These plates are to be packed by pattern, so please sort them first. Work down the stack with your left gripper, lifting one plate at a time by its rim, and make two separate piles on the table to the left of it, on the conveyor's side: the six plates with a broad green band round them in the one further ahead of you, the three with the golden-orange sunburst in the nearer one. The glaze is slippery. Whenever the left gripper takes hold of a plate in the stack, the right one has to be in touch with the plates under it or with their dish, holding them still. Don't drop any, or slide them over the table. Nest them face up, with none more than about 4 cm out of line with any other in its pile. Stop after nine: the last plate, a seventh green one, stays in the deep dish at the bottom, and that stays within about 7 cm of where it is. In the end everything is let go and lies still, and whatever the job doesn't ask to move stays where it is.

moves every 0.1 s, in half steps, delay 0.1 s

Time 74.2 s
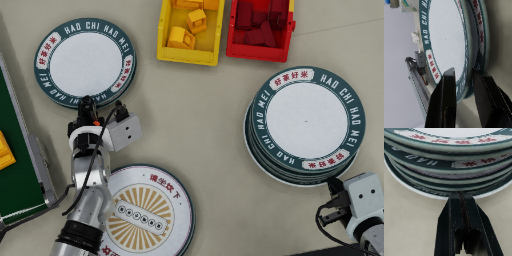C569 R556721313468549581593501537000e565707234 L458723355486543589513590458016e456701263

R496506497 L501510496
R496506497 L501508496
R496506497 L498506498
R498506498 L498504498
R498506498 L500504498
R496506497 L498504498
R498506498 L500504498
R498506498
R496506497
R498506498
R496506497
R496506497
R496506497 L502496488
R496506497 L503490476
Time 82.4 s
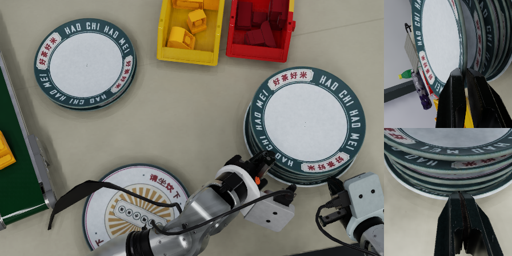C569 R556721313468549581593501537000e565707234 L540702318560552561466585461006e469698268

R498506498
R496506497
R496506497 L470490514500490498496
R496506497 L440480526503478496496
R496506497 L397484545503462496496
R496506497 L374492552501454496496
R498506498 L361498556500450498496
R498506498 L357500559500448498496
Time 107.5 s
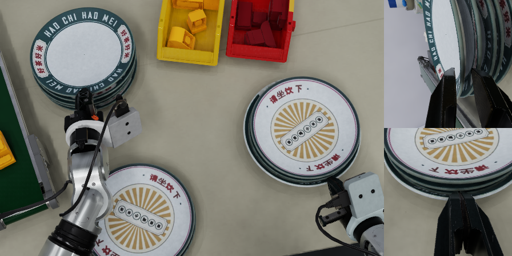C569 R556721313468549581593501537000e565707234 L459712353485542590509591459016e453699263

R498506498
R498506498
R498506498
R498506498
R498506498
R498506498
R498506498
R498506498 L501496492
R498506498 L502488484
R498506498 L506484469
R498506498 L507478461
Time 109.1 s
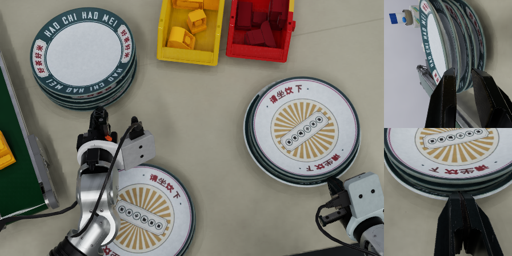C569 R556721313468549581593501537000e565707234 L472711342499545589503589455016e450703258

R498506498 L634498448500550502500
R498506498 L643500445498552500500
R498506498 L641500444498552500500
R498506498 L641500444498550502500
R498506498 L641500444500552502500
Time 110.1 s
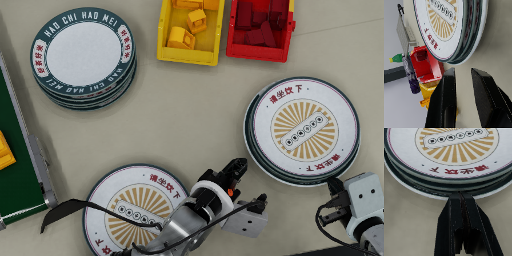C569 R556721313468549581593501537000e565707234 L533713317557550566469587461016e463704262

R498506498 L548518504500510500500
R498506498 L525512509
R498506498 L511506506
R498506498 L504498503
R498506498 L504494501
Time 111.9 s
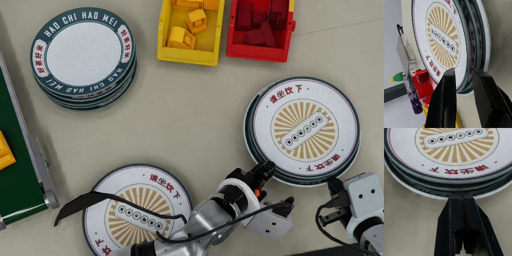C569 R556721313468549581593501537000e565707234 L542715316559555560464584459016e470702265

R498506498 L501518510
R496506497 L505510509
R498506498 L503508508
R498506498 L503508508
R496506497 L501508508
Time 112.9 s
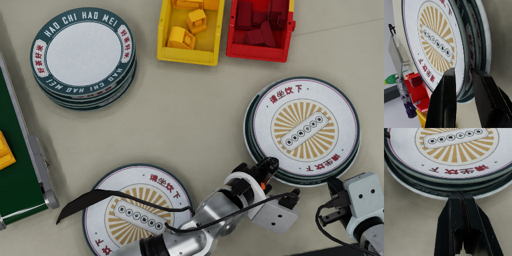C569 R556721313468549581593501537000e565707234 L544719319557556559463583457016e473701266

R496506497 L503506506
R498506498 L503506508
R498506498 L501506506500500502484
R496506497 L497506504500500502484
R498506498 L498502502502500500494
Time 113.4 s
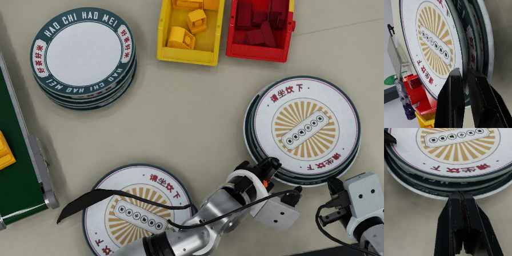C569 R556721313468549581593501537000e565707234 L544720320557557559463582457007e474700266

R498506498 L498502502502500500494
R498504498 L498502502502500500494
R498506498 L494488497
R498506498 L493474495504500499494
R498504498 L487464488507500495494
R498504498 L486456486511500491494
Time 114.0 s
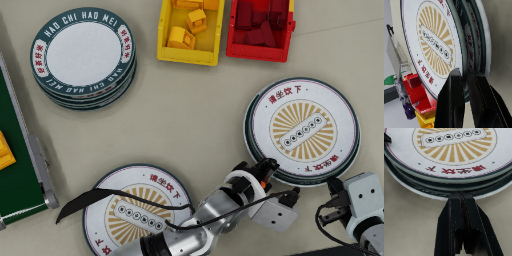C569 R556721314468549581593501537000e565708234 L543719319557557559463582457007e473700266

R498504498 L489462488509498491494
R498504498 L499466494509500493494
R498504498 L502476500507500495494
R498504498 L499484504505500497494
R498504498 L499486506
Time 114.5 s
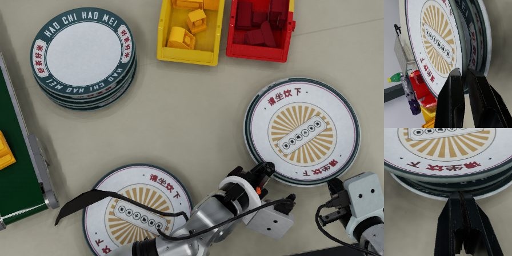C569 R556721314468549581593501537000e565708234 L542715317559554560465584459007e470701266

R498504498 L501486506
R498504498 L501486504
R498504498 L501486504
R498504498 L502488502
R498504498 L502490502
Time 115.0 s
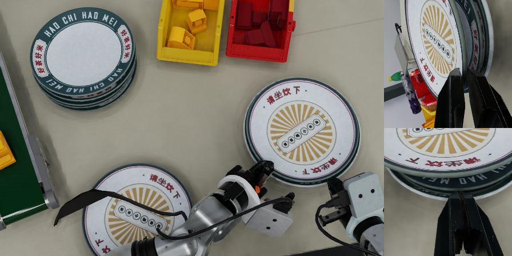C569 R556721314468549581593501537000e565708234 L541714317559553560466584459007e470701266

R498504498 L502492502
R498504498 L502496502
R498504498
hold
R498504498
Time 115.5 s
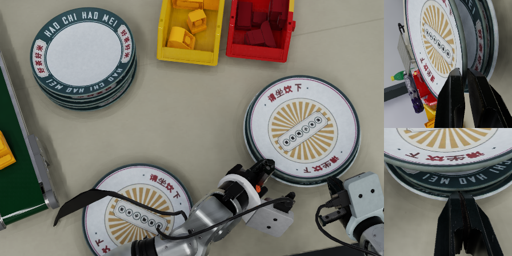C569 R556721314468549581593501537000e565708234 L542713317560552561466585460007e467701265

hold
L473492488
L447482475497502504494
L409478455495504505494
L389478443495508503494
R500504498 L383486428496512499494
L379498427498512500494
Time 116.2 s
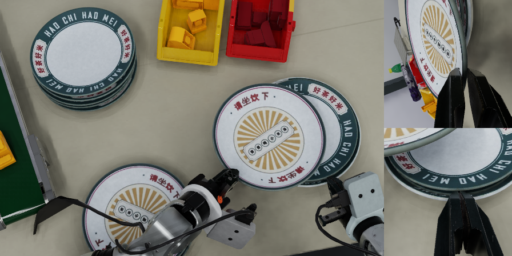C569 R556721314468549581593501537000e565708234 L520711310558555560462583459007e452701258

L383502426500514498494
R498504498 L384506430501512496494
R498504498 L384504432501512494494
R498504498 L390502431501514492494
R500504498 L395500437503514492494
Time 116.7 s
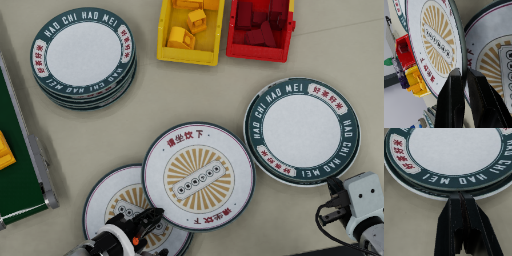C569 R556721314467549581593501537000e565708234 L492715294560557556459582461007e429692235

R500504498 L396500448503512492494
R498504498 L410498462503508492494
R498504498 L421500473503504494494
R500504498 L447508487505502495494
R500504498 L462524495
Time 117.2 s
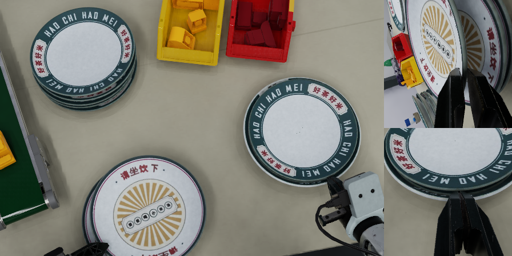C569 R556721314467549581593501537000e565708234 L474717283566554552458584465007e424676220

R500504498 L478532499
R500504498 L487540494494496499494
R498504498 L489534490490496501514
R498504498 L491520493492496499510
R500504498 L489516492492496501507
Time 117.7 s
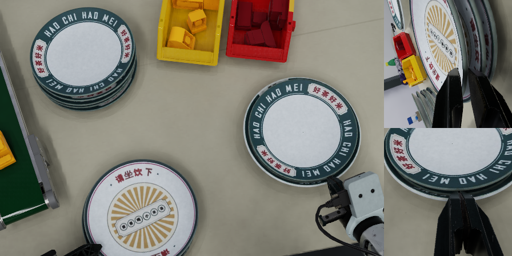C569 R556721314467549581593501537000e565708234 L473720284567551553459586469017e424678219

R500504498 L489516492490494503500
R500504498 L489514492490494503500
R500504498 L489514492490494501500
R498504498 L493510495492496499500
R498504498 L494508497
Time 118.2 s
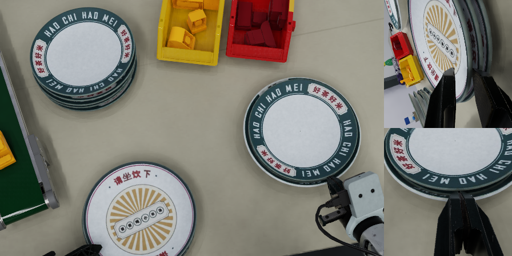C569 R556721314467549581593501537000e565708234 L472721283567552553460585466017e424678219

R500504498 L494508497
R500504498 L494506497
R500504498 L496506497
R501504496 L496506497
R501504496 L496506497
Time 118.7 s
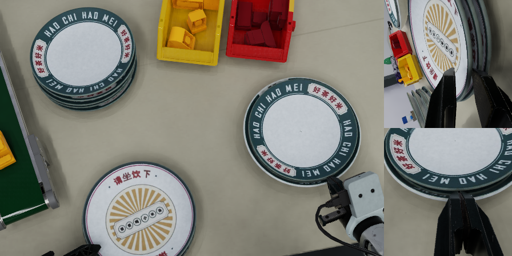C569 R556721314467549581593501537000e565708234 L471722283566553553460585465016e424677219

R498504498 L498504498
R498504498
R498504498
R500502498
R500502498
R500504498
R498504498 L491500493
R498504498 L484496486
R500502498 L474488480
L474472484
R500504498 L497454504510502497500
R498504498 L519448521513500496500
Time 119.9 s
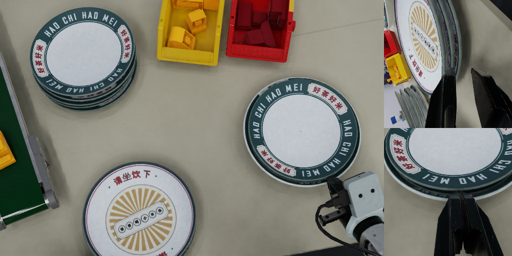C569 R556721314467549581593501537000e565708234 L466723277564558550458581460016e424673218

R498504498 L563436543513498494500
R500502498 L590432551511496491500
R500502498 L619448561507494491500
R500504498 L632474556501492490500
R500504498 L641506549493490489500
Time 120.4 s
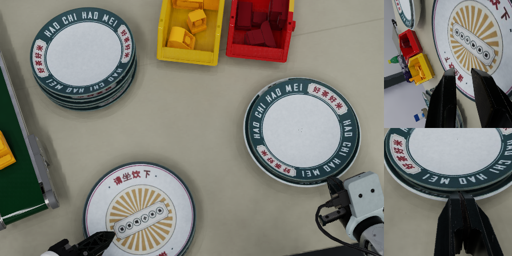C569 R556721314467549581593501537000e565708234 L484709292564550558460586469016e426678227

R498504498 L640530541487492492500
R500502498 L635526549494494499500
R501504496 L634520556500492502500
R501504496 L627522564501490504500
R500504498 L628516566506490503500
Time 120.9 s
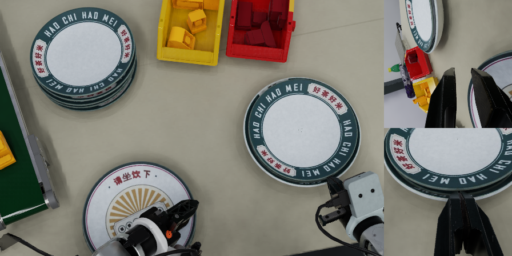C569 R556721314467549581593501537000e565708234 L517715302564551557466586461016e443703249

R498504498 L618512566506490501500
R499504496 L610510565508490501500
R500502498 L583510558508492499500
R500502498 L562510549510496499500
R499504496 L532500531510500499500
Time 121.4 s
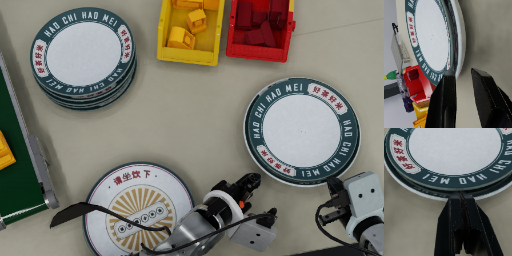C569 R556721314467549581593501537000e565708234 L537722315558554561467584458016e465706261

R500504498 L524484513509504495500
R500504498 L520474505509504493500
R500504498 L520468503509504493500
R500502498 L518468502509504493500
L520468501509506493500
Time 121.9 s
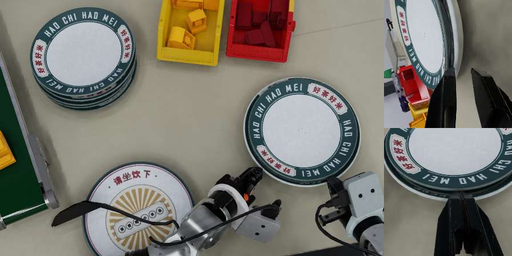C569 R556721314468549581593501537000e565708234 L538723317557554562466584458016e467705262

L516474500509506495500
R500504498 L510482501506502497500
R500504498 L504490501
L502496500
hold
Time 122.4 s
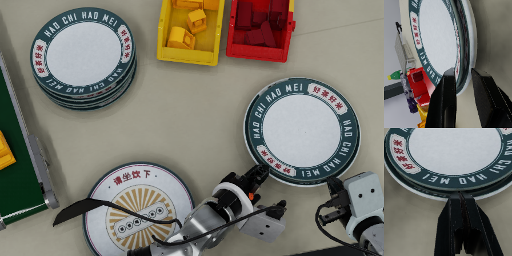C569 R556721314468549581593501537000e565708234 L540720317560550562467586462016e468705263

hold
hold
hold
hold
L500500502493500507494
R500502498 L500500502486500512494
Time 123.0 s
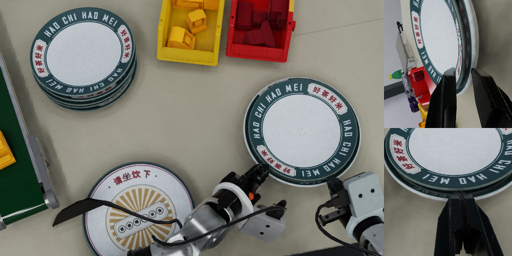C569 R556721314468549581593501537000e565708234 L540719317560550563467586462014e469704263

L499504504480500515500
L497506506478498515500
R500504498 L497508506482498514500
R500504498 L498510502485498510500
L498512502489498507500
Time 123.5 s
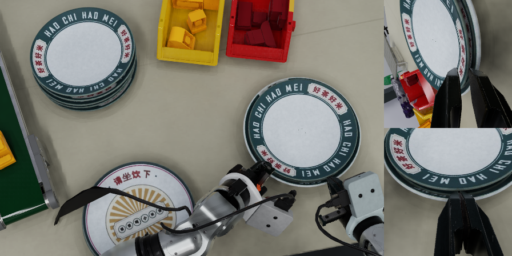C569 R556721314468549581593501537000e565708234 L541720318553563557458578454011e471700267

L497508504494498503500
L497506504
L498504502
hold
hold
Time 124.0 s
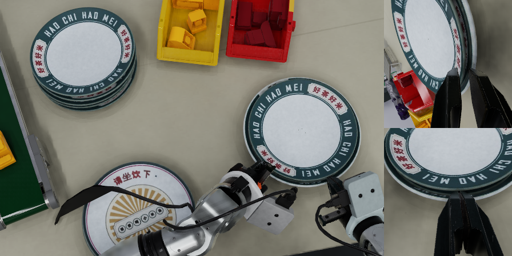C569 R556721314468549581593501537000e565708234 L540721318552565556457576452011e472699267

hold
hold
hold
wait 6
L502502502
L504504503
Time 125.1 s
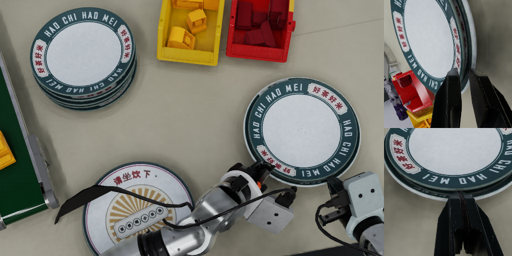C569 R556721314468549581593501537000e565708234 L540721318552565555457576451011e472699267

L506506503
L505504505
L505504505
L505506505
L505506505
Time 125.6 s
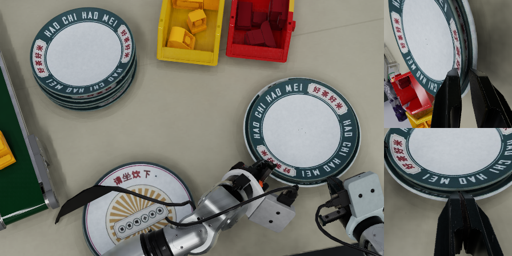C569 R556721314468549581593501537000e565708234 L541722319552565555457576451011e473699267

L505506505
L503508505
L503508505
L503508505
L505510505
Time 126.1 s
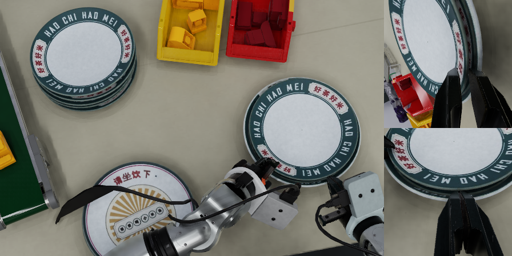C569 R556721314468549581593501537000e565708234 L543723320552565556457576451010e475698268

L502508502498500500490
L500506500498500500490
L500502500500500500495
L500504500500500500495
L500504500500500500495
L497490495505500497495
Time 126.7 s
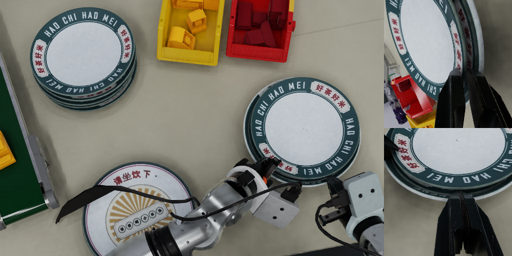C569 R556721314468549581593501537000e565708234 L543724321552565555457576451007e474699267

L493476493507500493495
L490464485516502484495
L486456486523500481495
L496458487523502483495
L503462494518502488495
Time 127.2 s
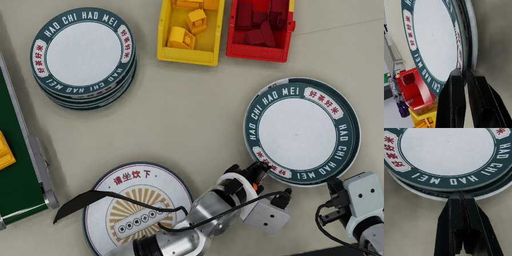C569 R556721314467549581593501537000e565708234 L540720318556559558463581454006e470701266

L506472499513502492496
L506478501511502493496
R500502498 L506482503509502495496
L506484503506500497496
L506484503506500497496
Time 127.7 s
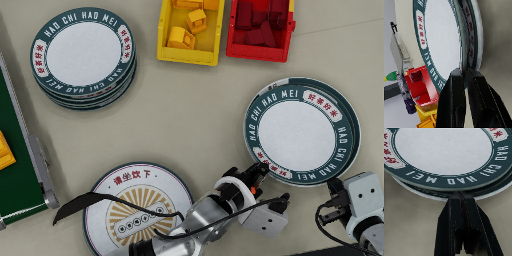C569 R556721314467549581593501537000e565708234 L540718317558555560465584458006e469702265

R500502498 L506484503506500497496
R500504498 L504486501506502497496
R500502498 L506488501505502497496
L504492501
hold
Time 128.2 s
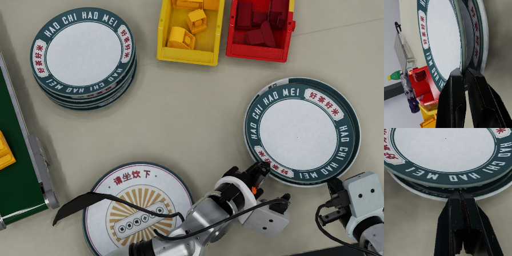C569 R556722314468549581593501537000e565708234 L540716318559553561466585460006e469702265

hold
hold
hold
hold
hold
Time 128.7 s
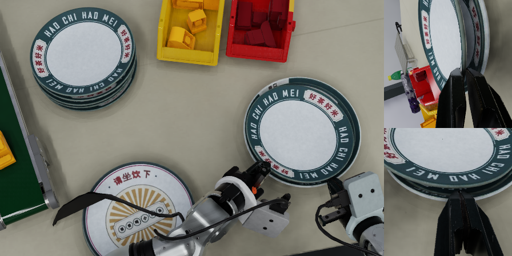C569 R556722314468549581593501537000e565708234 L540716318559552561466585460006e469703265

hold
L495506495
L489512490
L489520488
L493528491
L497524492498500502514
L497520494497500504512
R500504498 L495520493495500505509
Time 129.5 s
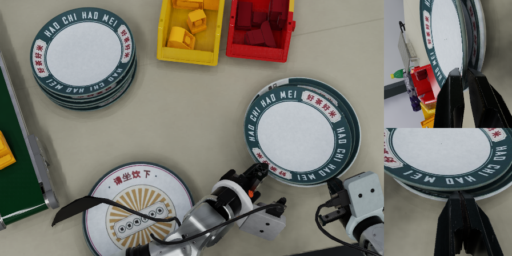C569 R556721314467549581593501537000e565708234 L540717317560549563468587462016e468704263

R500504498 L495520491495500505500
R500502498 L495520493495500505500
R501502496 L495520493495500505500
R501502496 L497514495495500503500
L497512495
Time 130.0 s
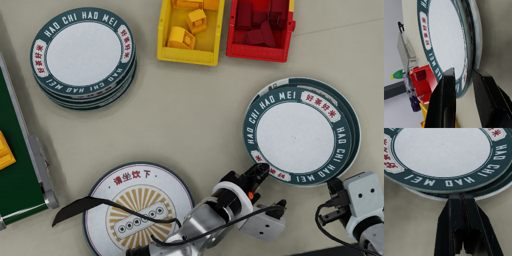C569 R556721314468549581593501537000e565708234 L539718317560550563467587462017e468704263

L496510497
L498508498
hold
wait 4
R500504500 L501500504503500496500
L503502506505500495500
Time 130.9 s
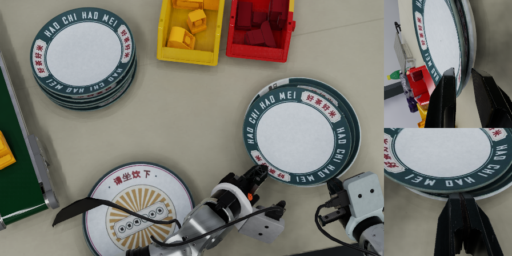C569 R556721314467549581593501537000e565708234 L539719316559551562466586461017e467704263

L507502509505502495500
L509502509
L509502505
L509498505
L507494505502500498484
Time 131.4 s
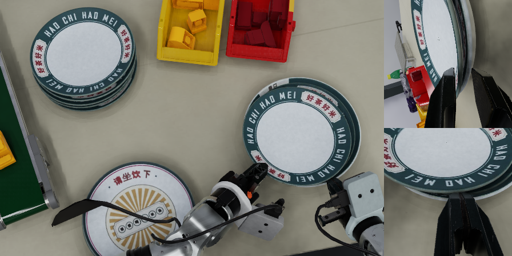C569 R556721314467549581593501537000e565708234 L539721318560550563468587462017e468705263

L506492503502500498484
L504492501502500498494
L504494501500502498495
L504494501500502498495
L504480499
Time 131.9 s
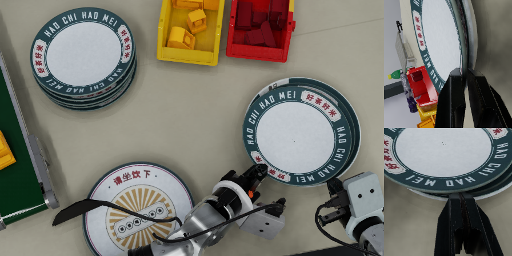C569 R556721314467549581593501537000e565708234 L540721318560549563468587462007e468704263

L500468498
L499458496
L497450495505500497495
L500454500507500495495
L502462502507500495495
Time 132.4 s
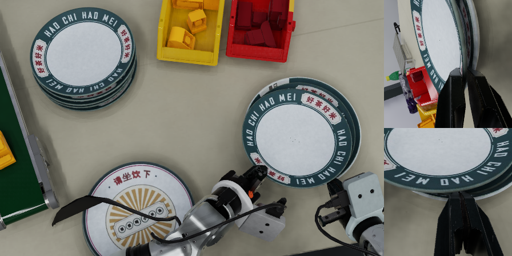C569 R556722313467549581593501537000e565708234 L539717316560552561466585460007e468703264

L501472506507500495495
L501476506507500495495
L501478508507498495495
L501480506507500495495
L501480506506500497495
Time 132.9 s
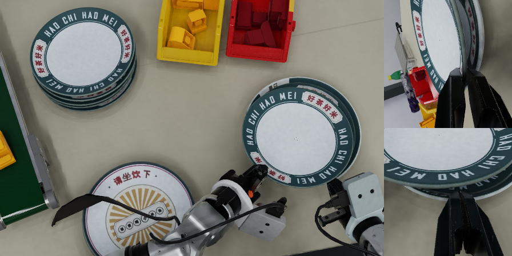C569 R556722313467549581593501537000e565708234 L539716316559552561467585460007e467703264

L503480506507500495495
L503484505506500497495
L502490502
L502492502
L502496500
